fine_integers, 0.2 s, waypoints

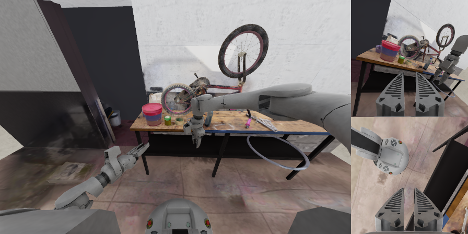R 418 -129 79, 2 -5 -100, 94 34 0, 34. L 326 216 169, 89 -42 -16, -33 -86 39, 40. Base. Camera -113 25 627, 86 0 -51, 0 -100 0
41798,-12852,7850,17816,25265,-488,3445,32564,21563,16858,20573,-337,15908,3958,0,0,0

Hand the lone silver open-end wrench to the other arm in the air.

41818,-12848,7866,17805,25260,-473,3520,32569,21562,16832,20606,-350,15888,3982,971,-149,0
